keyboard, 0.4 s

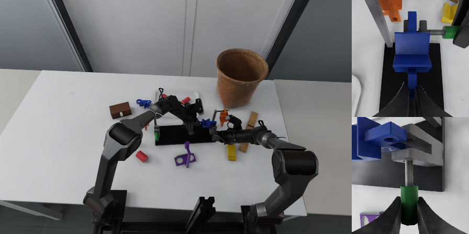R 206 866 464, -59 74 32, 80 60 6, 17. L 116 837 528, 61 79 6, 8 2 -100, 8. Camera 937, 1 83 56, 100 -2 0

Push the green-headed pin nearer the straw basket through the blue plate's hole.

R> x2 L> r1 w1 x8
